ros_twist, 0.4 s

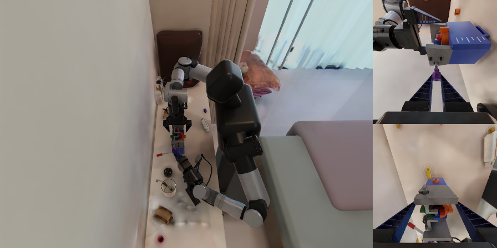R 293 -49 127, 1 0 -100, -100 -2 -1, 103. L 307 100 133, 51 -86 0, 0 -1 -100, 22. Camera 231 654 1118, 1 -61 -79, -100 -1 0

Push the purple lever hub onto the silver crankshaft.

right_twist: {linear: {x: 0.001, y: -0.001, z: -0.095}, angular: {x: 0.00, y: 0.00, z: 0.00}}
right_gripper: {position: 0.085}
left_twist: {linear: {x: 0.000, y: 0.000, z: 0.000}, angular: {x: 0.00, y: 0.00, z: 0.00}}
left_gripper: {position: 0.000}
